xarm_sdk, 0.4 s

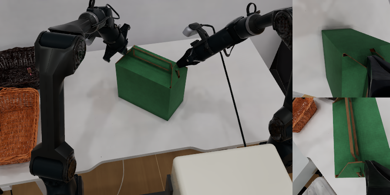R 344 -107 231, 22 67 -71, 67 -63 -39, 0. L 449 80 217, 27 -26 -93, 68 -62 38, 0. Camera -399 157 989, 63 -12 -77, -19 -98 0
right.set_servo_cartesian([343.9, -106.9, 231.0, -151.1, -36.1, 28.8])
right.set_gripper_position(0)
left.set_servo_cartesian([448.9, 79.8, 216.7, 157.8, 0.6, 47.3])
left.set_gripper_position(0)

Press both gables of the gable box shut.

right.set_servo_cartesian([348.4, -102.7, 229.4, -152.3, -36.1, 29.8])
left.set_servo_cartesian([445.0, 76.0, 222.3, 157.4, 0.1, 47.3])
left.set_gripper_position(5)
